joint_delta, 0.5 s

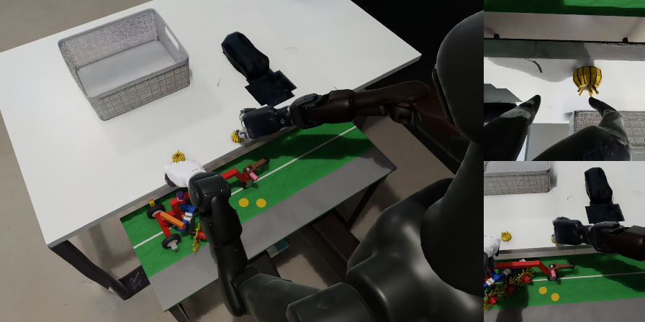R joints -68 -19 82 31 -82 -7 -9, 565 19 42, 71 7 -70, -10 99 -1, 55, tips 1 78 170, -1 147 184, -14 93 121, -32 100 124, -51 106 119. L joints -27 9 5 -14 94 -8 -71, 468 242 35, 5 9 -99, 100 -3 5, 25, tips -4 99 163, -4 148 168, 12 111 112, 28 109 113, 48 110 110. Camera -14 345 882, 48 -26 -84, -47 -88 0

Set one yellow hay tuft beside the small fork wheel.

R500500500500500500500505t500500500 L513619313478521436680530t500492502i500508501m500500500r500500500l500500500
